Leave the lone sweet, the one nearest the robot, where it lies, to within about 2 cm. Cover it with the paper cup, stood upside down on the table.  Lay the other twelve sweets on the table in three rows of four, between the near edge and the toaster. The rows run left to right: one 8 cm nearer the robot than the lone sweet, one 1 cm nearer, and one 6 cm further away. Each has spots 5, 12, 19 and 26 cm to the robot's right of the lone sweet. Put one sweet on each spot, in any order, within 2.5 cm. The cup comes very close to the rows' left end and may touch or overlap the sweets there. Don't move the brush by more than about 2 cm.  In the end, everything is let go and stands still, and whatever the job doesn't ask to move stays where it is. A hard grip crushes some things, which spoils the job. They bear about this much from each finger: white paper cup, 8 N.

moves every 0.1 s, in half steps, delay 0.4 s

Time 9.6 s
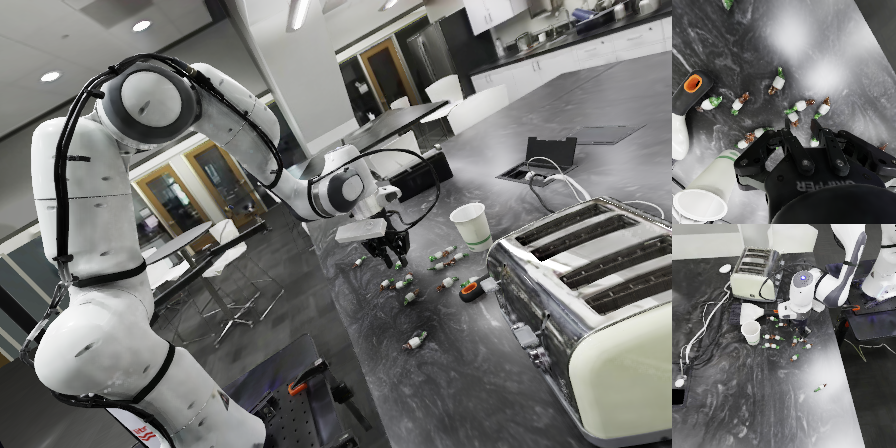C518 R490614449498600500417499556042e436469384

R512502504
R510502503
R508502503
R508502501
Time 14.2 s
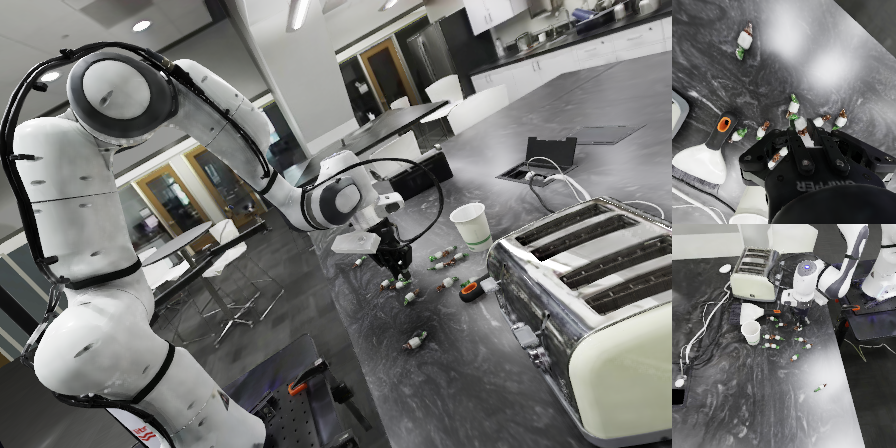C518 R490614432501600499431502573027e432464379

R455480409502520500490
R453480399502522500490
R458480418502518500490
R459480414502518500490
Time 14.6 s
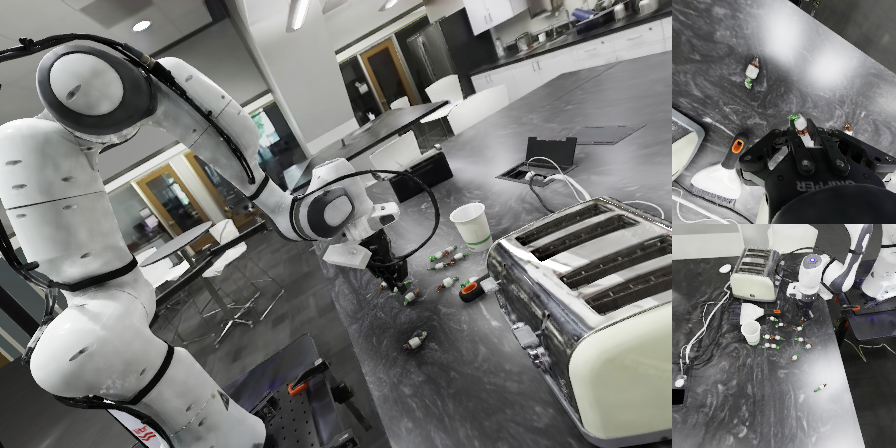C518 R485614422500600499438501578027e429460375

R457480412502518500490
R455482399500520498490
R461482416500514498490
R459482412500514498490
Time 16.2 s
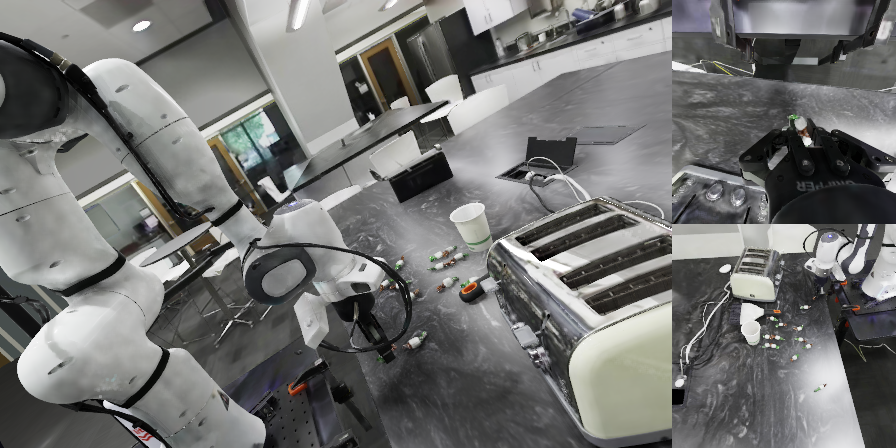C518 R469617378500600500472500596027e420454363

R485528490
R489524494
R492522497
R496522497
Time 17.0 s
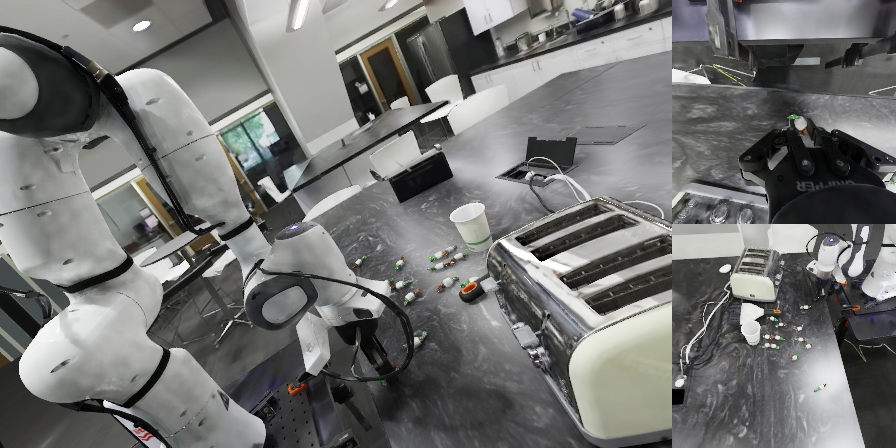C518 R467624374500600500473500596027e428458364

R498504498
R497502496
R497500496
R497500496
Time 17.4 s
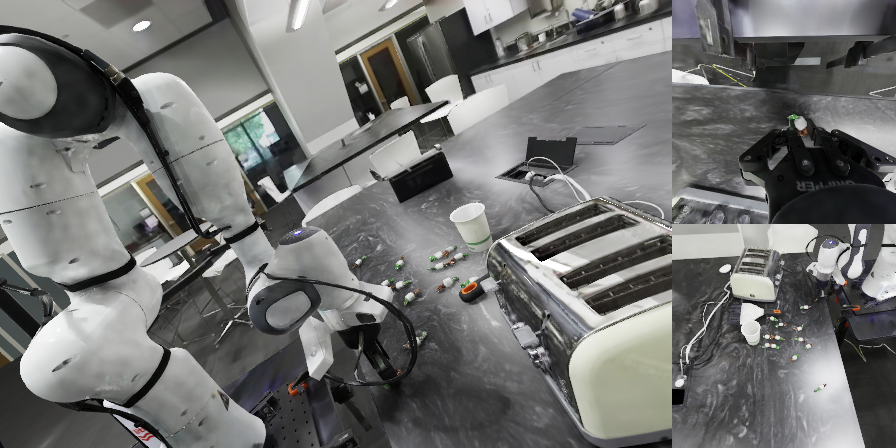C518 R467627374500600500473500596027e431459365

R496500497
R496500497
R494500497
R494500497
R494500497
R494500497
R494500497
R494500497500502500516
R494500497500502500516
R496498497500502500516
R496498497500500500509
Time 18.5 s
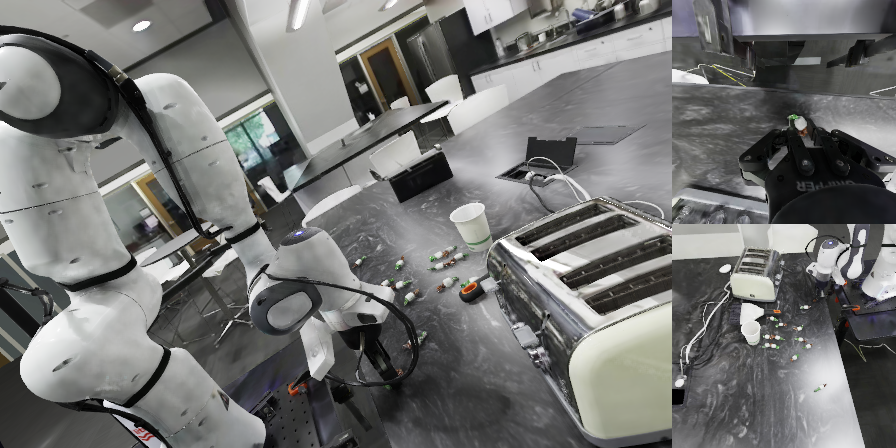C518 R467627374500600500473500596027e432460365

R496498497
R496498497
R496498497
R496498497
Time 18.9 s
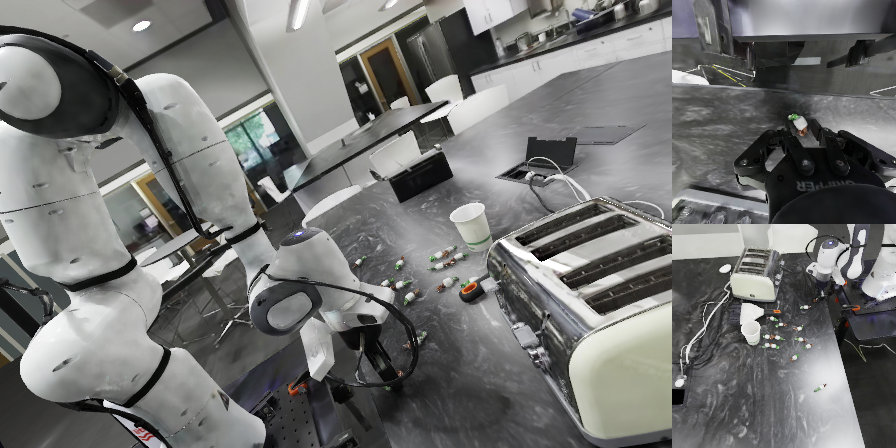C518 R467627374500600500474500596042e431460365

R496498499
R496498499
R496498499
R497466504
R499432506500496500500
R513408542500492500500
R523392574500488502500
R529410588500488502500
R532434591500490502500
R533462589498492502500
R522482565497494504500
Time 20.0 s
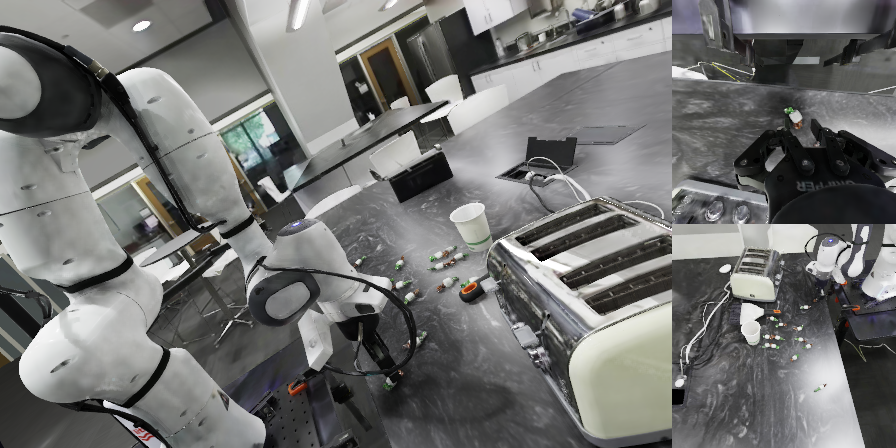C518 R469622378501600500471500596043e426457364

R523492572497494506500
R524498576497494506500
R531502589497492506500
R525504574497494508500
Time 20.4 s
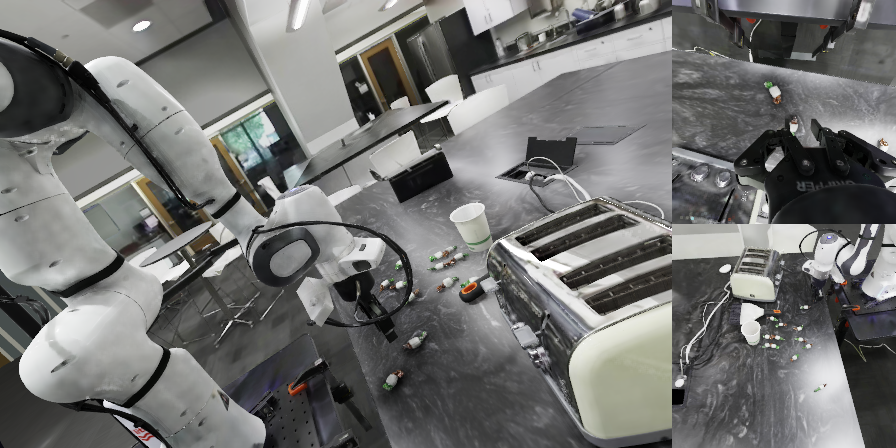C518 R474612391503600501465500594043e417453365

R526506576497494508500
R530508581497492508500
R535508589497492506500
R526508576497494506500
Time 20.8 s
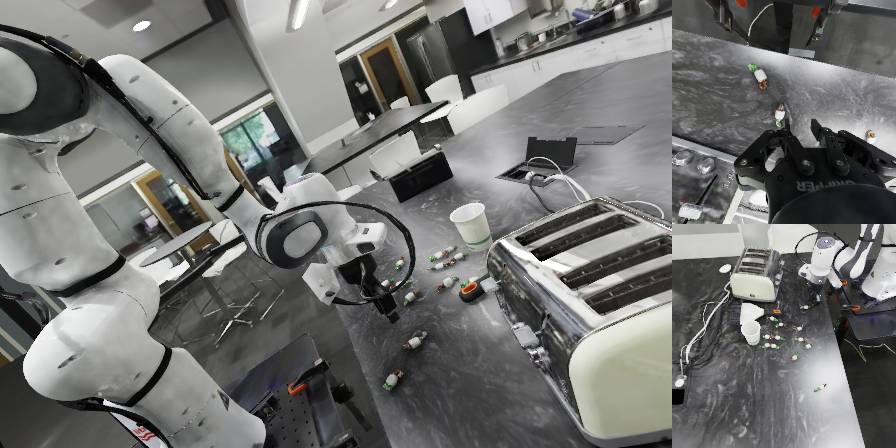C518 R477611401503600501461500592043e418454368

R527512574497492506500
R523514570497492506500
R524514566497492506500
R520514561497494506500
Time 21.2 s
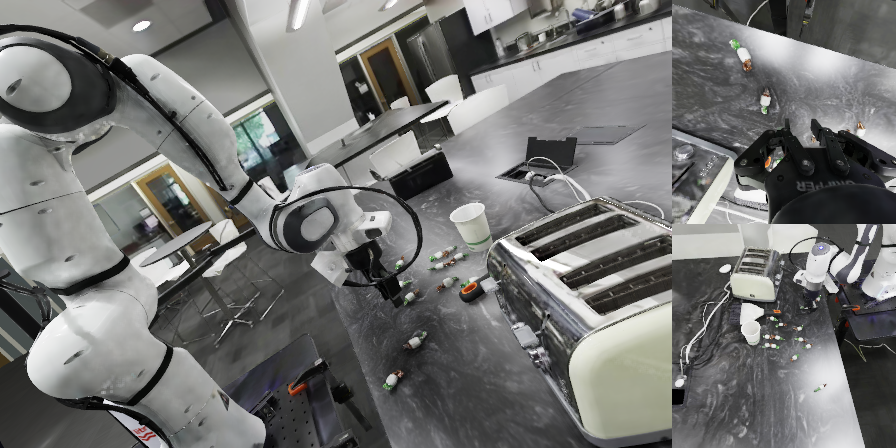C518 R482611412503600501457500591043e422456371

R514512546497496506500
R511516536495498505500
R508520529495500505500
R507520525495500505500
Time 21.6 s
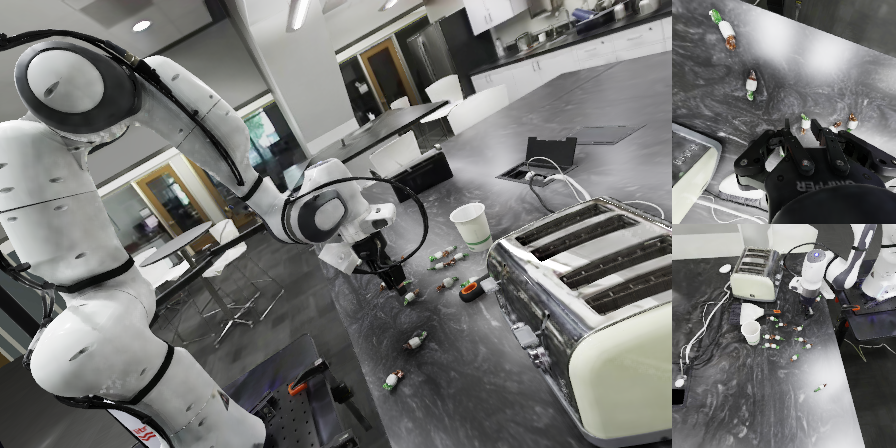C518 R485612421503600501454500589043e426459375

R505520521495500505500
R506520517495500505500
R506518517495500505500
R508518515495500505500
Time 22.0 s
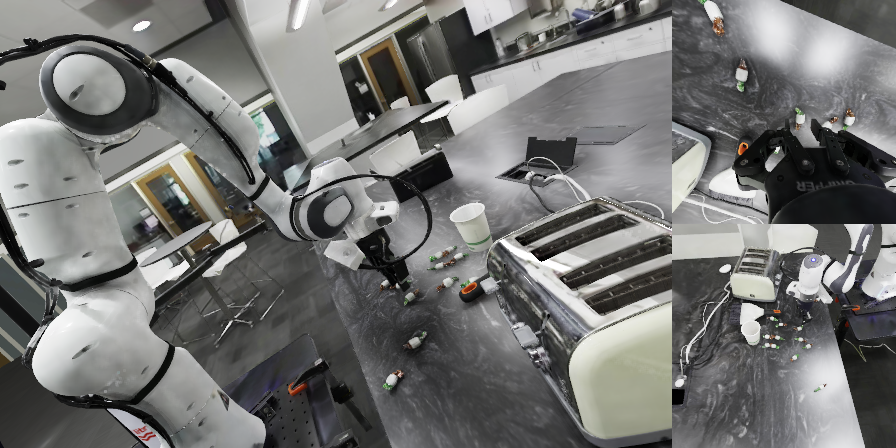C518 R487614426503600502452500588043e429461377

R506514513
R505510509
R503506506
R501502504
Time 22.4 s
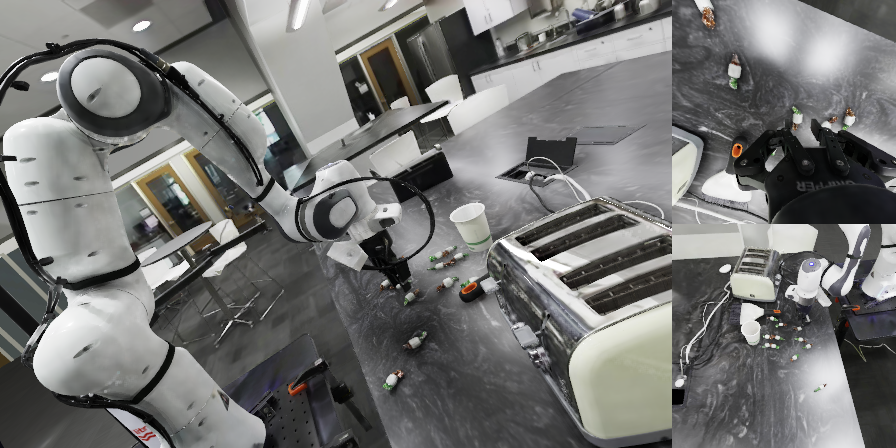C518 R488617428502600502452499588043e432463379

hold
hold
hold
R502514502496506503500
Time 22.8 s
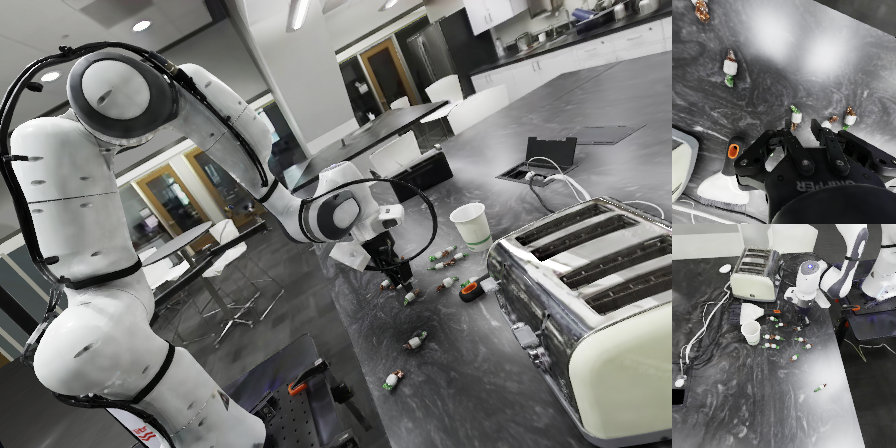C518 R488618430501600502452499587043e433464379

R505530505498510502500
R507544505498510502500
R507554505500508502500
R509550509
R511542511
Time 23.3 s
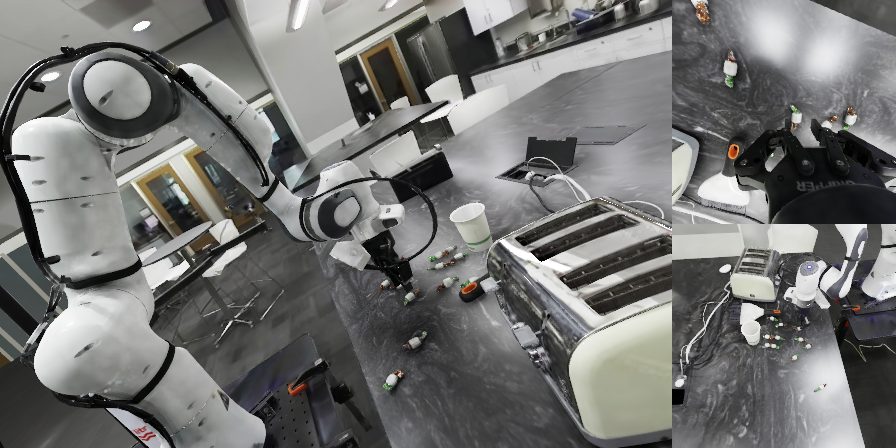C518 R488618430501600500453500588043e434465380

R511528511503502496460
R509516511503500496460
R507508509503500496461
R505502509504500497471
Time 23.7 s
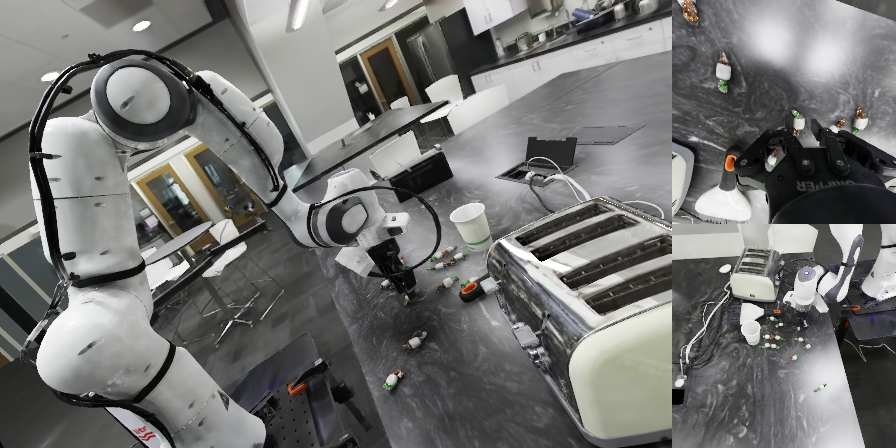C518 R488625429499600498456501590043e437468383

R505502507504500497480
R505502507504500499480
R505502507504500499480
R505502507
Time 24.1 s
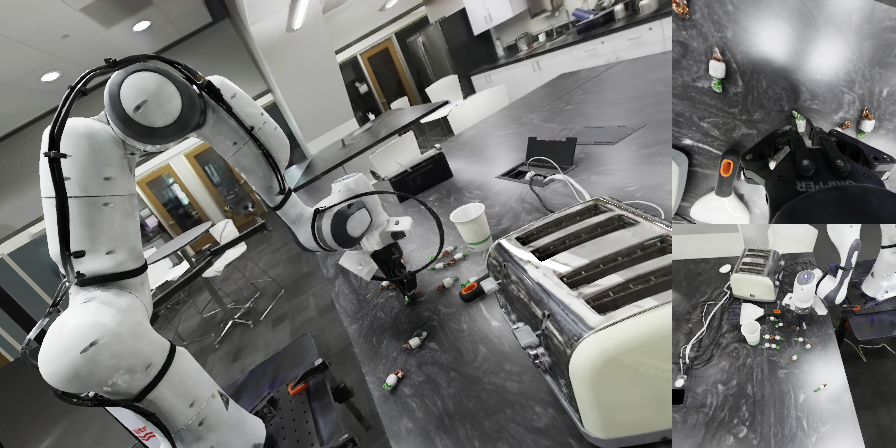C518 R489627430499600498456501590021e438470384

R503502506
R503502506
R503502504
R502472502504502499490
R502440498
R498414466504506499490
R489396430502510500490
R477412400502510502490
R469434385502508502490
R463456384502506502490
R460472390502506502490
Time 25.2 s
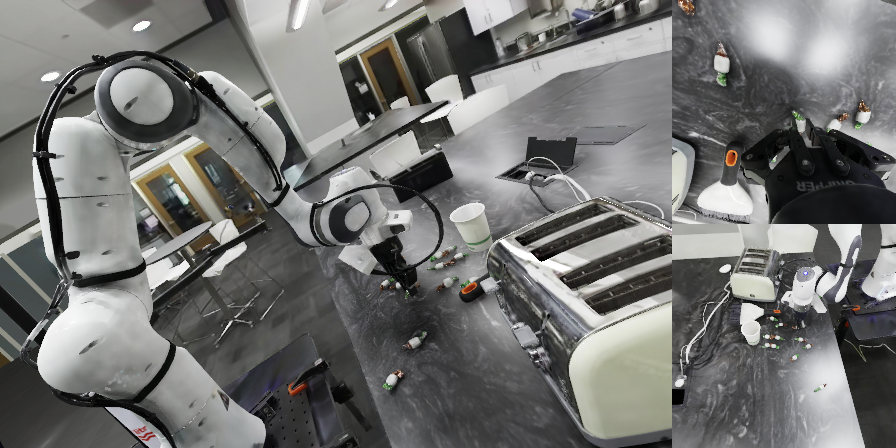C518 R492621428501600499459501591021e435467381

R463480396504506503490
R469484399506506501490
R477484428506502499490
R481486427506502497490
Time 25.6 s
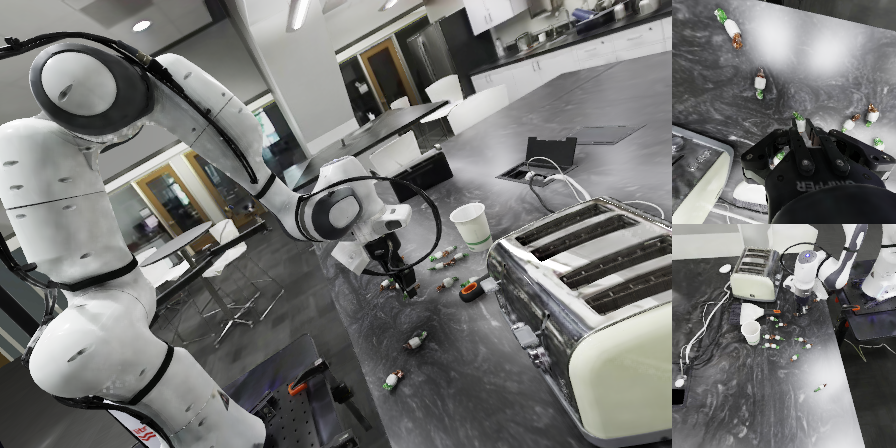C518 R490614414500600498463502593021e430460374

R482488423505502495490
R481490411505504495490
R483490429505504495490
R485500427504504497490
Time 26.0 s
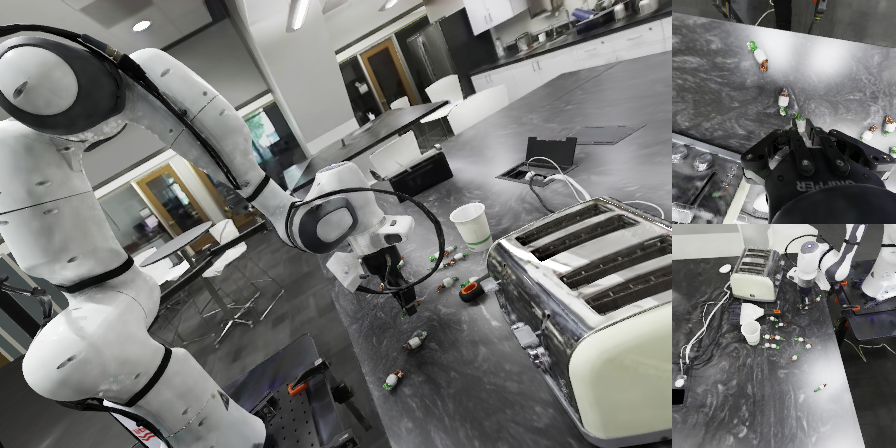C518 R487614400498600497467502594021e427458369

R485508427504504497490
R486516425504504497490
R489512444505502495490
R491524461505502495490
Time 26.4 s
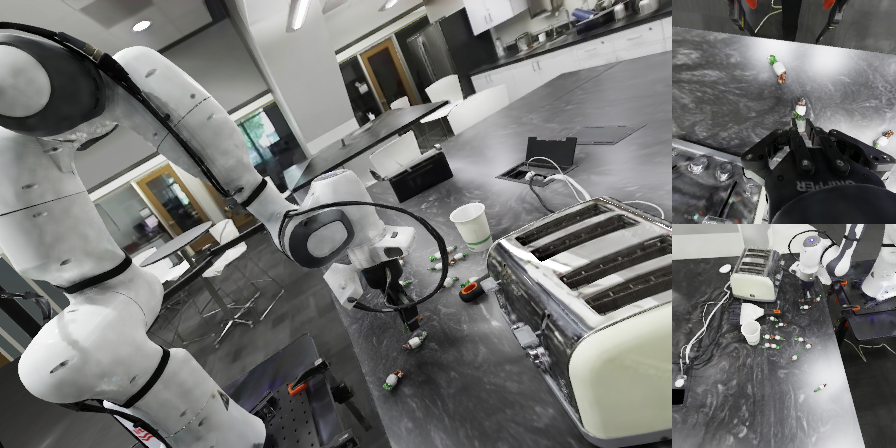C518 R486615388498600498470502595021e426456365

R493532475504502497490
R494538481
R498538484
R500532486
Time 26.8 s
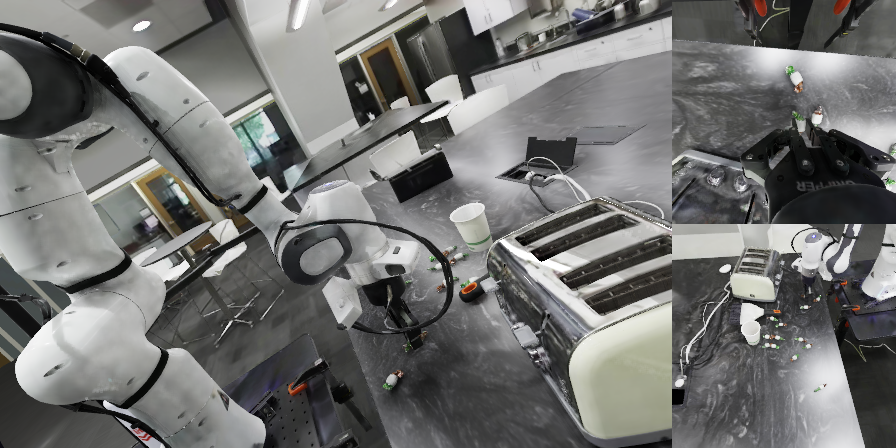C518 R484617380498600498473502596021e427457363

R503526490
R507522493503498494490
R508522497503496494490
R508522497503496496490
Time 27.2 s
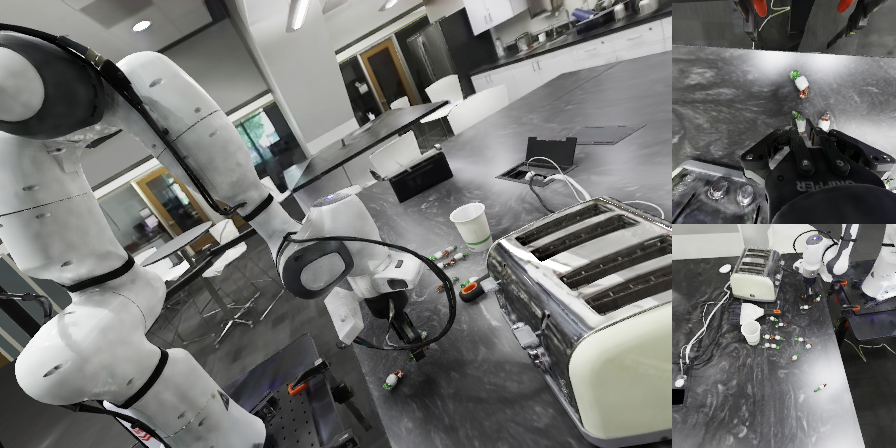C518 R483621377498600499475501597021e430459362

R508522499
R508518499
R508512499503496496490
R508508499501496496490
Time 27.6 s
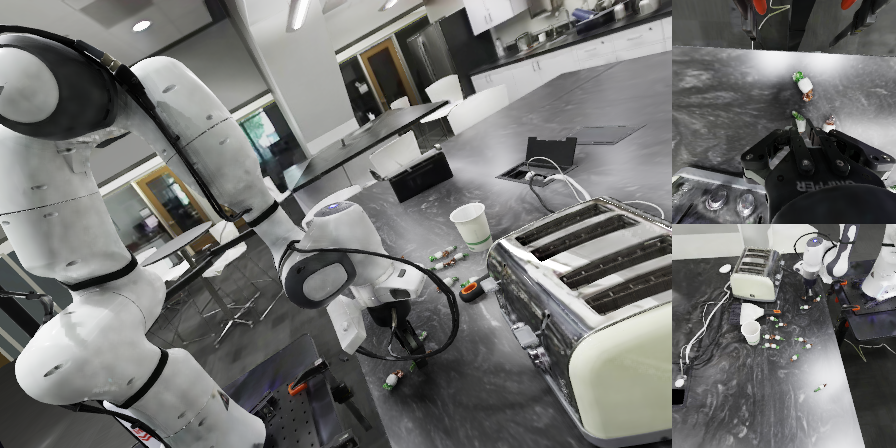C518 R483624376498600499476501597021e433461363

R508504501501496494490
R508502501501496494490
R508500501503496496490
R506500501
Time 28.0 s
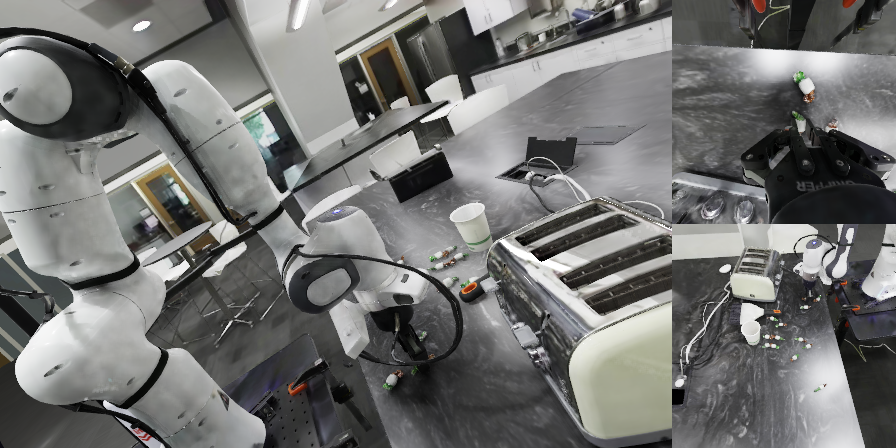C518 R483627376498600499476500597021e436462363

R506500499
R506500499
R504500499
R504500499
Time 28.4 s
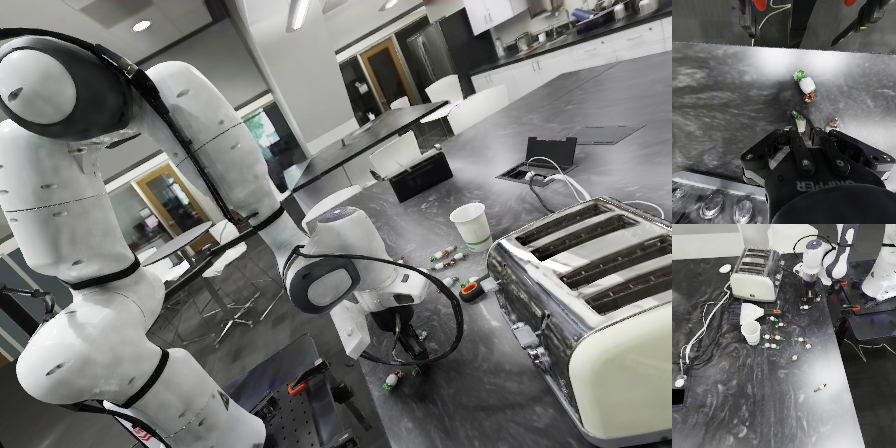C518 R483627376498600499475501597021e436462364

R504500499
R504500499
R504500499
R504500499
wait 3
R497500504
R497500504
hold
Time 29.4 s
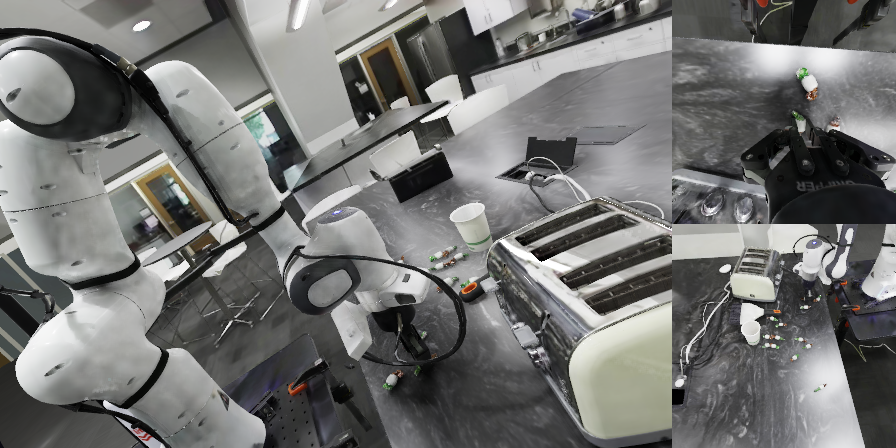C518 R484627376499600499474500597021e436463363

hold
R498500500500502500522
R498500498500502500522
R498500498500502500522
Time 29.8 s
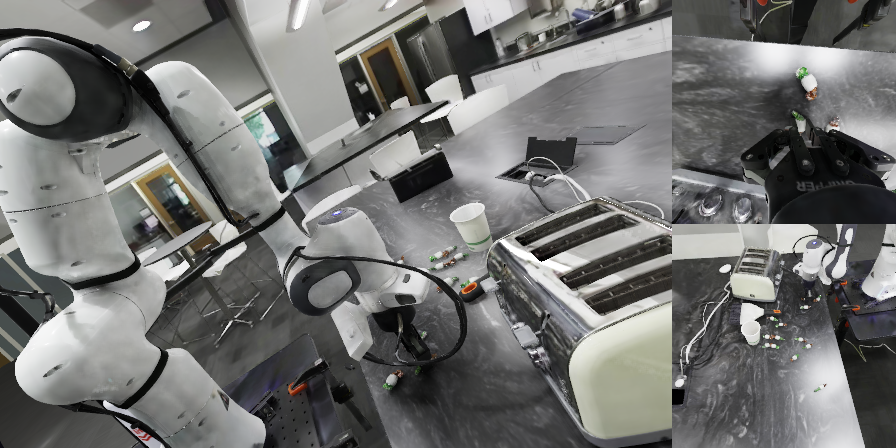C518 R484627376500600500473500596021e436463363

R498500498500502500513
hold
hold
hold
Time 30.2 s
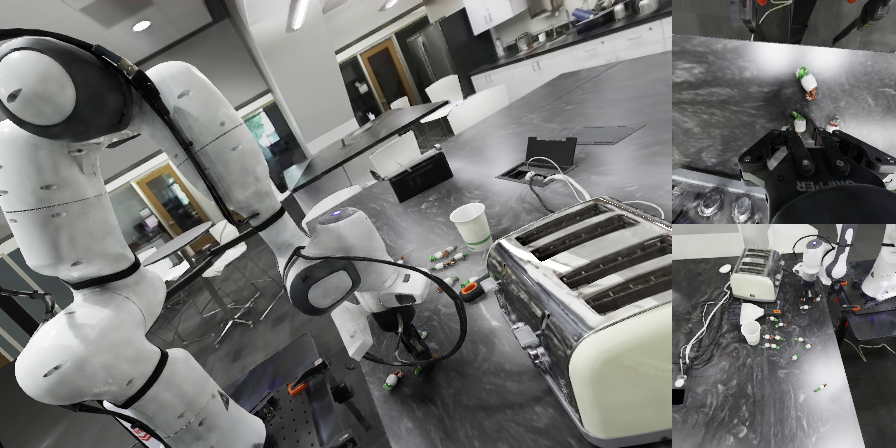C518 R484627376500600500473500596033e436463363

hold
hold
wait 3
R499466506500502498500
R499434510500504498500
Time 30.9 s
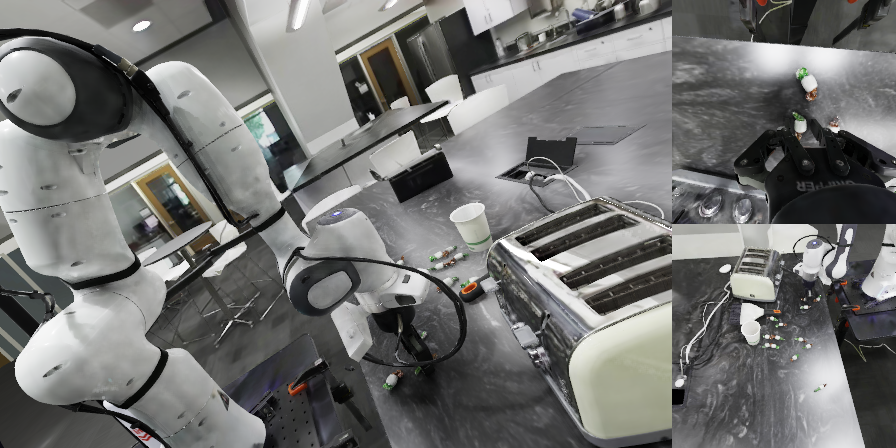C518 R484627376500600500474500596042e437463363

R498410546499512494500
R494394580499518494500
R485412599497520494500
R479436610497520496500
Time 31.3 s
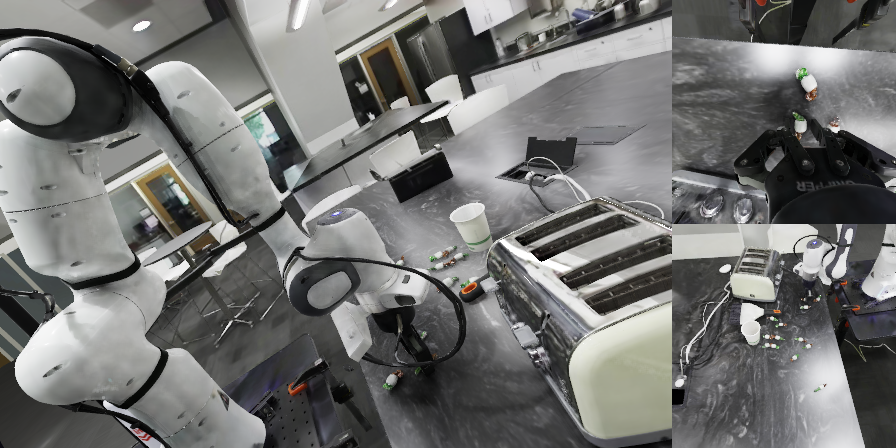C518 R484627377500600500475500597042e435462363

R478462606497520496500
R483480568496514499500
R490488561496514499500
R500490563494516497500
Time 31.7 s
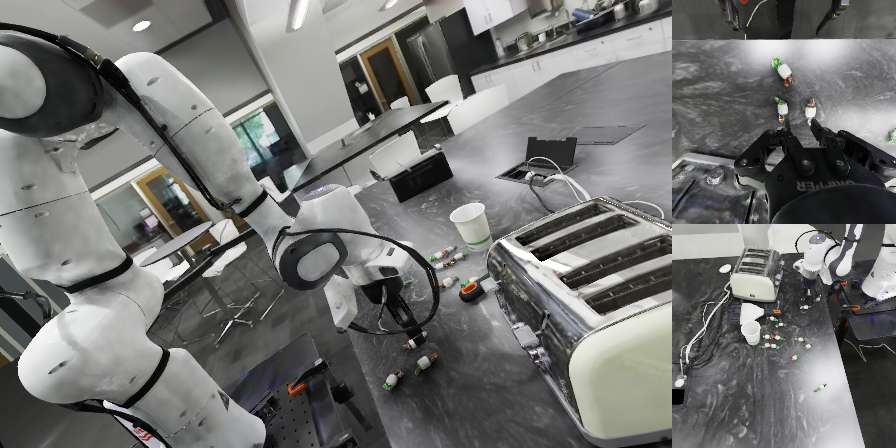C518 R486616387505600502482499598042e427457365

R504490577495516495500
R503494567494512497500
R503498571494512497500
R507502573492514497500
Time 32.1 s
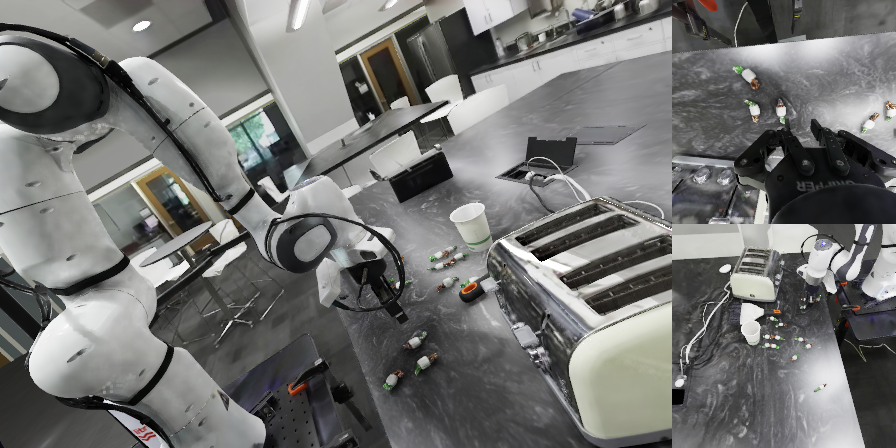C518 R483613401507600502490499599042e422456370

R509504584492516497500
R507504568492514499500
R509506570492514497500
R511506572492514497500
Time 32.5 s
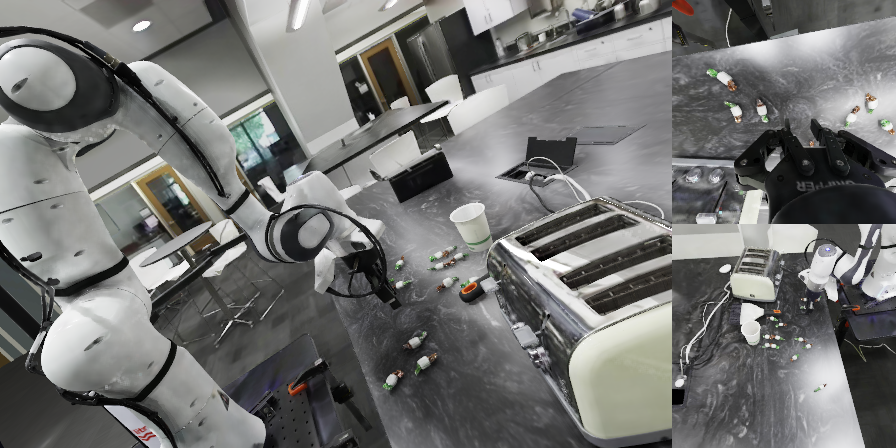C518 R482612412511599503496498600042e421456374

R511506582493516495500
R510506566490512497500
R510510566491514495500
R512514560491514495500
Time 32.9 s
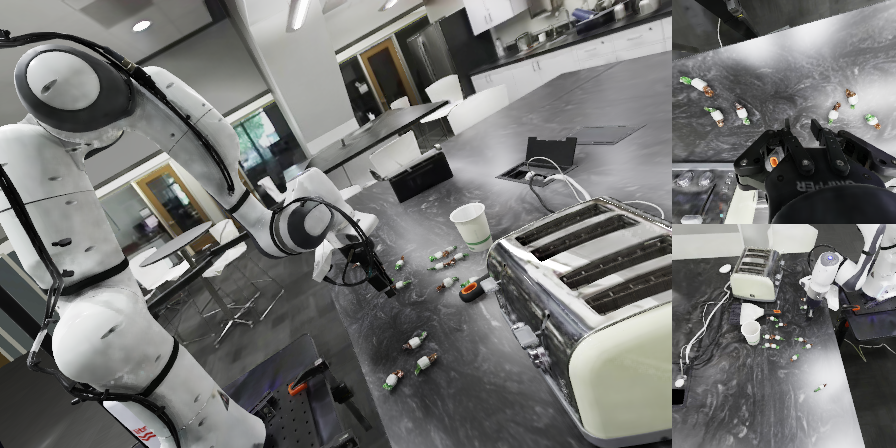C518 R481611424513599502503497600042e420458380

R515514556491514495500
R515516552491512495500
R515512536491510495500
R515516526490506497500
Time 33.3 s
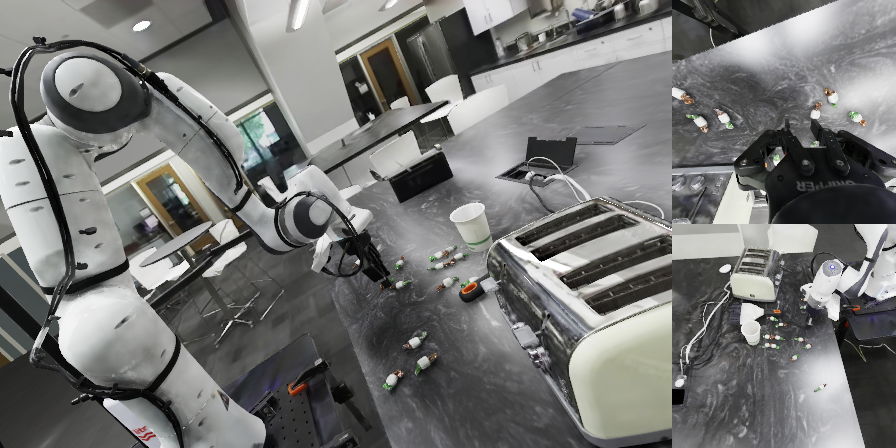C518 R481612436515599502510497599042e420460385

R516518518490504497500
R516520514490502499500
R515520512490502499500
R513518512492500499500
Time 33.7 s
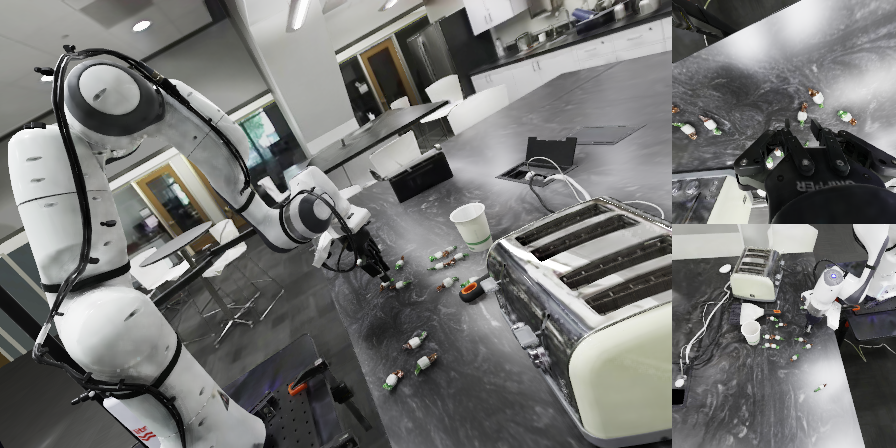C518 R481614444516599501515496599042e421463391

R510518513492500499500
R508516515492500499500
R508514515492500497500
R506510513492502497500
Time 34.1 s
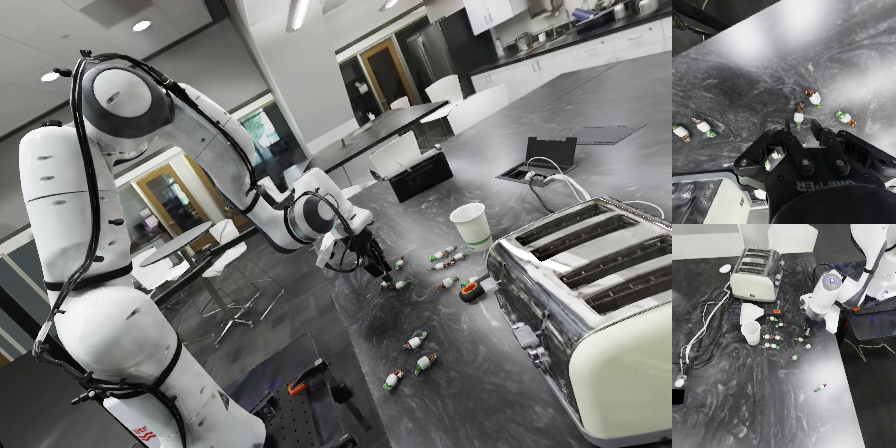C518 R482616446516599500516497599042e422464393

R505506509492502497500
R507504505492502497500
R508502501492500497500
R510500499492500497500
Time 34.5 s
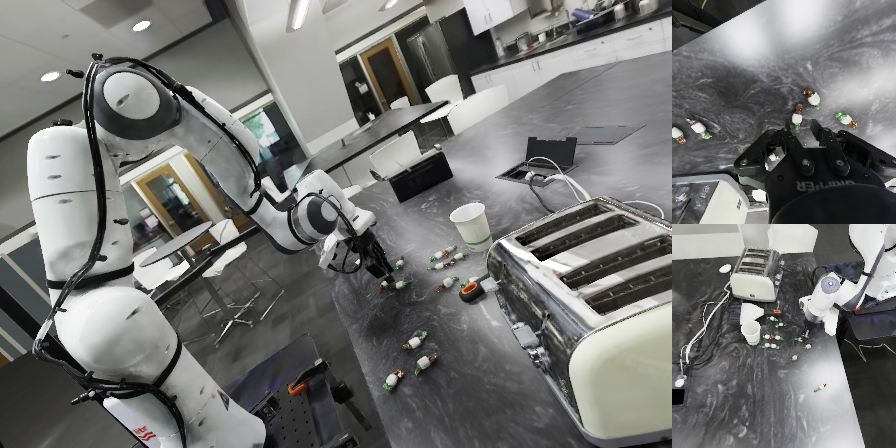C518 R483618447516599500516497599042e423466395

R508500499492500497500
R508500499492500497500
R508500499492500499500
R508500499492500499500
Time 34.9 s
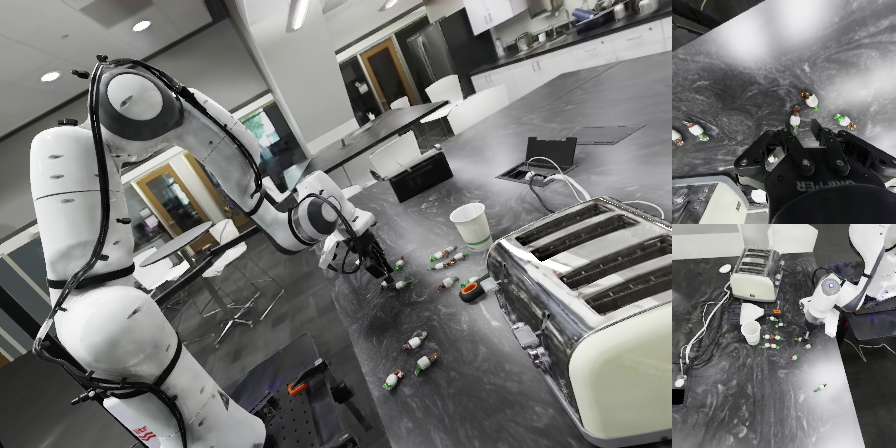C518 R482618448516599500516497599042e423467396

R508500499492500499500
R508500499492500499500
R508500499492500499500
R506502499494500497500
R504502501
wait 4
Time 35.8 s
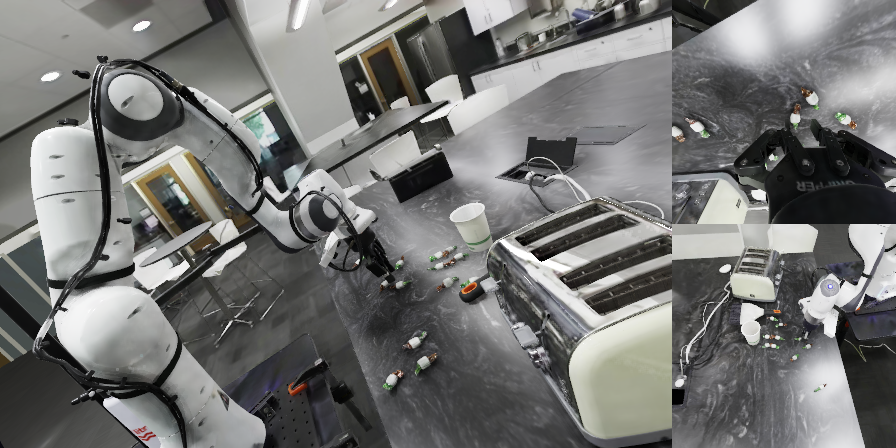C518 R483618448517599498516499599042e423467396

hold
hold
hold
hold
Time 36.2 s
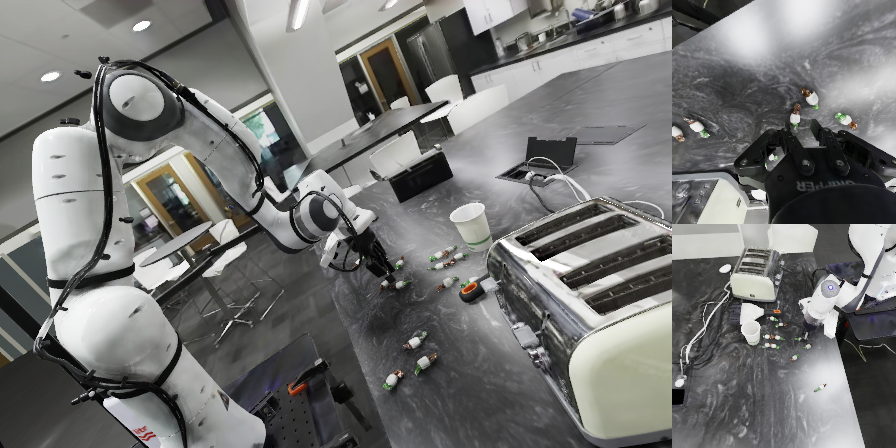C518 R484618448517598497516500599042e423467397

hold
R504514499
R508528497
R512540498
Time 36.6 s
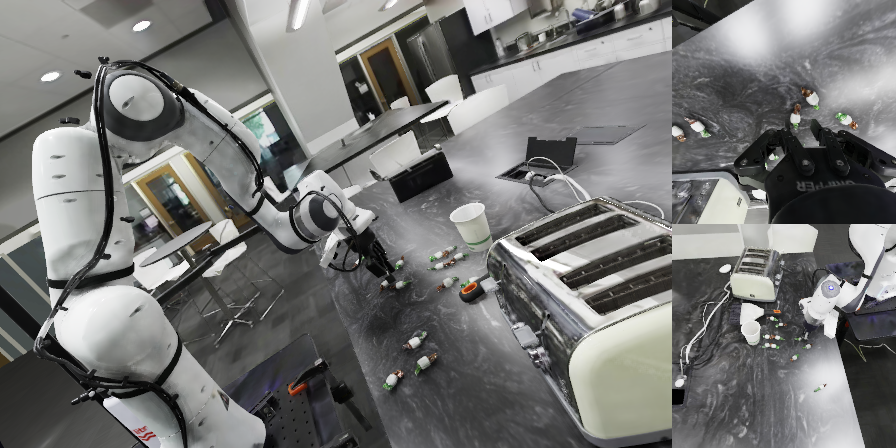C518 R483619448517598497516500599042e423467397

R514548500
R516544504
R515538508
R511524509506498499460
R509514511506498499460
R507506511506498499461
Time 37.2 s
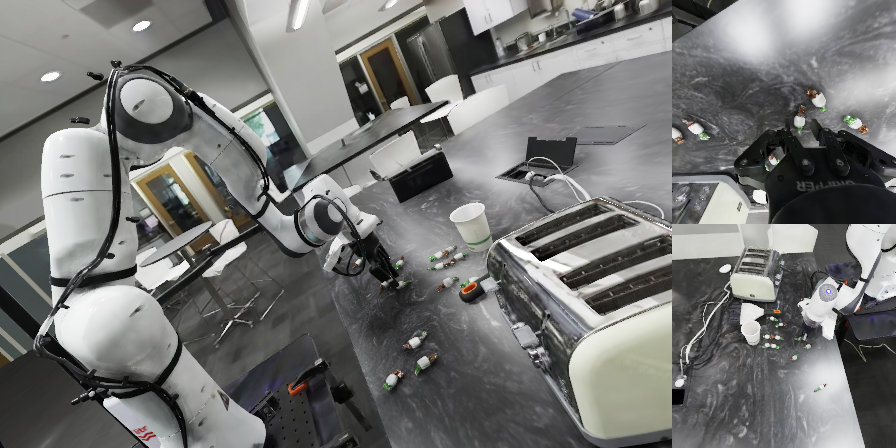C518 R484623446517598495517503599042e424470399

R505502509506498499471
R503500508506498499479
R503500506506498499479
R503502506506498499479
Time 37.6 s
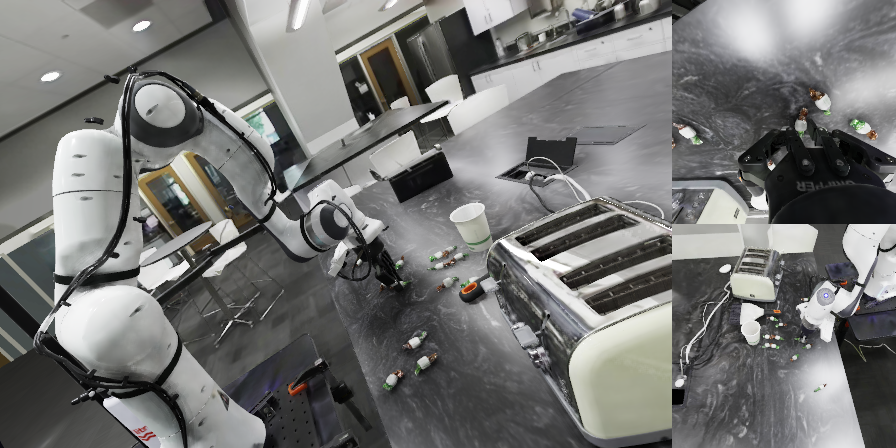C518 R485627446517598494516503599026e426473401

R503502506506498499490
R503502506506498499490
R503502506506498499490
R503500506506498499490
R498470502506498501490
R493438495504496501490
R497412461504490501490
R498394423502484502490
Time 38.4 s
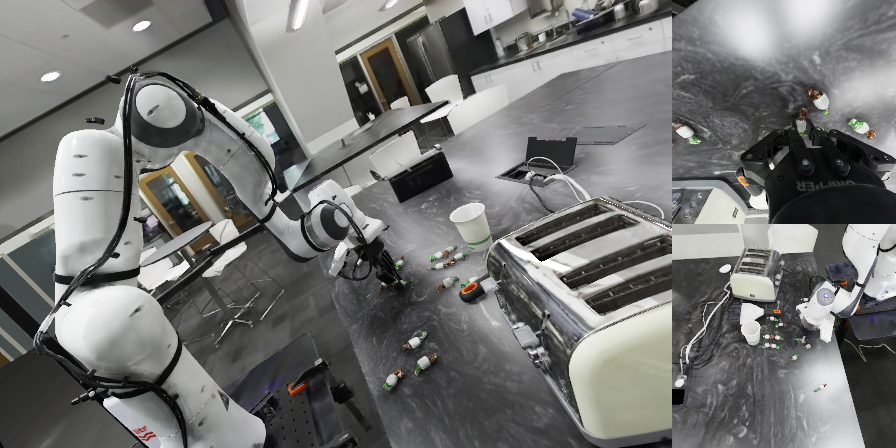C518 R486627447517598495516502599022e426473401

R500410391499480504490
R500432377499480504490
R497454381499482504490
R489472418499486504490
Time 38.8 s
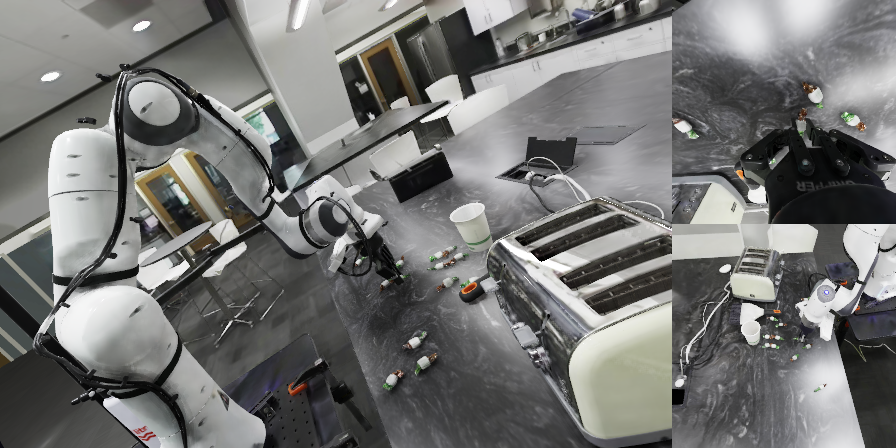C518 R488622447519598498514500599022e425470399

R489480428502484502490
R493484429504482503490
R501486415504482503490
R501484432504486501490
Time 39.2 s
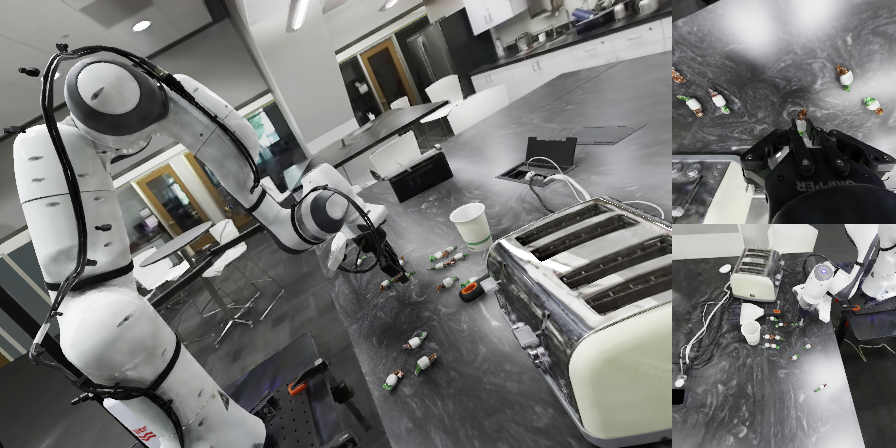C518 R492614431518598497508501600022e424463388

R503482428504486501490
R503480428504484501490
R505480416504482501490
R503480434504486501490
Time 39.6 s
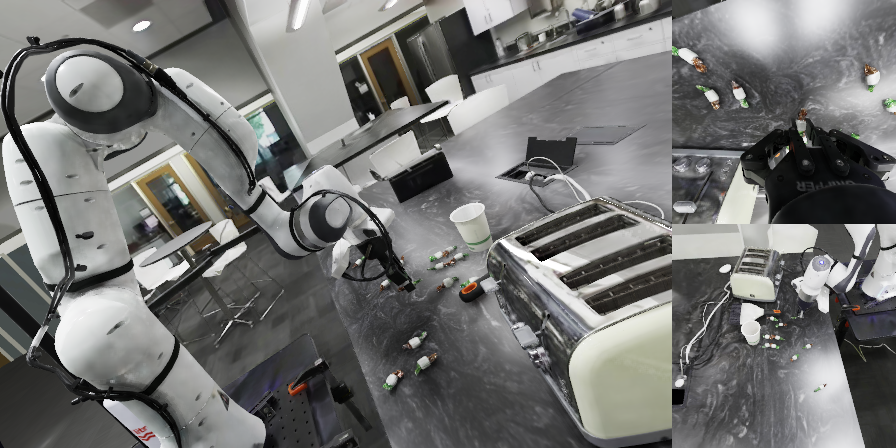C518 R493614420517598498502502600022e426461383

R503482430504486501490
R503484430504484501490
R506486420504482499490
R502486436504486499490
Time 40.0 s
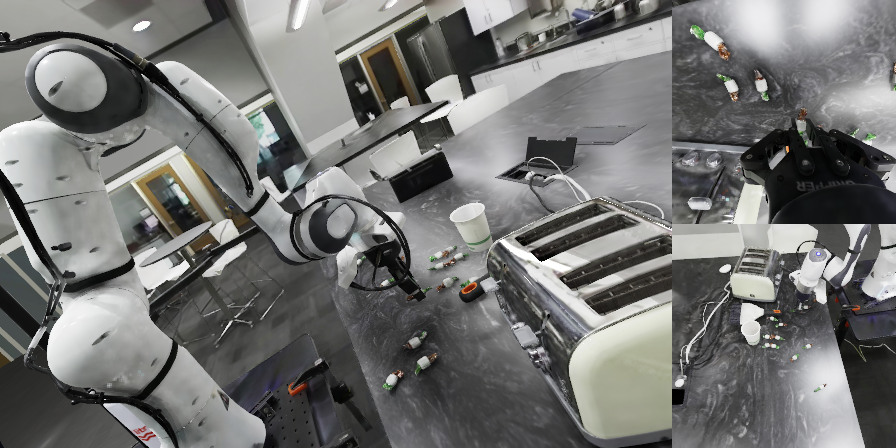C518 R497614407517599499495502600022e428460376

R505496434504486499490
R504506436504486499490
R506514436504484499490
R502512452504488501490
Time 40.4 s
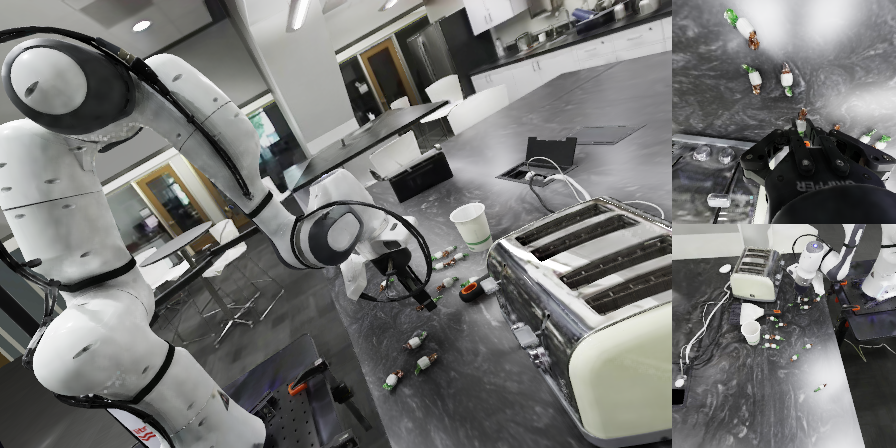C518 R499614398517599500490502599022e430460371

R500526468504490501490
R498532484502490500490
R499536492502490498490
R503536492502490498490
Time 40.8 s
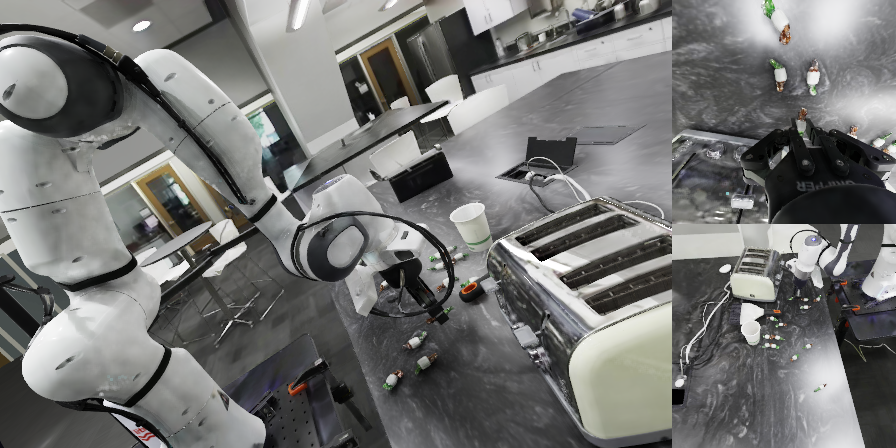C518 R502616387517599501484501599022e432460366

R507528491502492498490
R509524493500494498490
R508518497500494498490
R508518497501494496490
